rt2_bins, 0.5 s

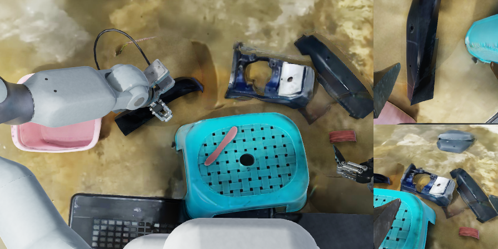R 306 -331 389, 79 21 -58, 28 -96 3, 101. L 442 138 180, 15 -17 -97, -75 -67 0, 99. Camera 107 52 1444, 21 0 -98, 2 -100 0

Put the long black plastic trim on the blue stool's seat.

0 128 128 128 128 128 128 0 145 144 76 143 144 108 0
